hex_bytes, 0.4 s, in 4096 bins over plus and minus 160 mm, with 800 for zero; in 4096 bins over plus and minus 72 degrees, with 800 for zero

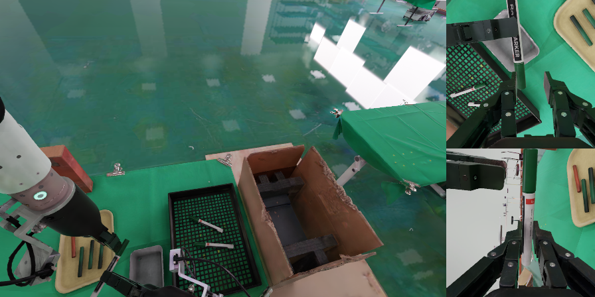R -234 585 78, -93 13 33, 15 99 4, 13. L -239 545 142, 7 100 -4, -91 8 41, 33. Camera 778, 6 75 65, 100 -7 0

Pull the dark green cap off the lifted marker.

7B57B787882D87286DFFF800800800800800800AB0
